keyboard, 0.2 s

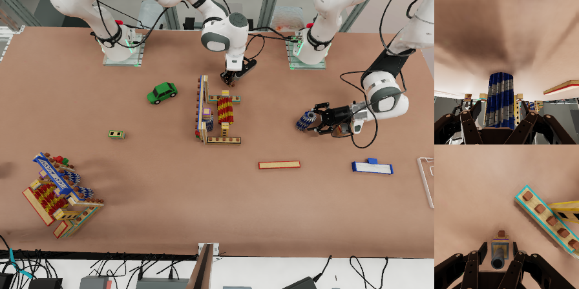R 75 894 659, 0 100 1, -73 0 -68, 53. L 423 871 410, -87 50 3, -3 0 -100, 80. Camera 935, 0 95 32, 100 0 0

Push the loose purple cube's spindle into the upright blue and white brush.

L> w1
